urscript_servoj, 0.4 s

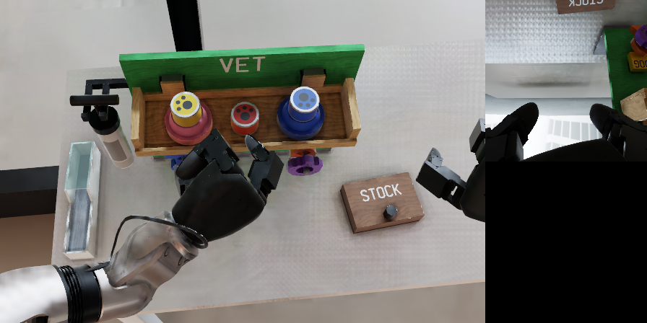R joints -44 -105 68 -11 -61 2 -60, 297 -228 232, 79 -1 -61, 1 100 0, 54, tips -14 50 130, -16 114 128, -47 42 59. L joints -69 62 -100 -24 82 50 15, 330 47 235, 94 -5 -32, 3 -97 23, 50, tips 10 54 126, 10 112 133, 45 42 55. Camera 51 56 776, 43 -4 -90, -10 -100 0
servoj([-0.7613, -1.8344, 1.1829, -0.1926, -1.0648, 0.0270, -1.0443]) # right
rq_move(110) # right
set_thumb([-0.014, 0.050, 0.130]) # right
set_index([-0.016, 0.114, 0.128]) # right
set_middle([-0.047, 0.042, 0.059]) # right
servoj([-1.2004, 1.0769, -1.7516, -0.4188, 1.4374, 0.8685, 0.2656]) # left
rq_move(123) # left
set_thumb([0.010, 0.054, 0.126]) # left
set_index([0.010, 0.112, 0.133]) # left
set_middle([0.045, 0.042, 0.055]) # left

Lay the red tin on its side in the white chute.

rq_move(93) # right
set_index([-0.016, 0.113, 0.128]) # right
servoj([-1.3398, 1.0163, -1.7083, -0.3345, 1.4474, 0.5750, 0.1904]) # left
rq_move(106) # left
set_thumb([0.010, 0.055, 0.126]) # left
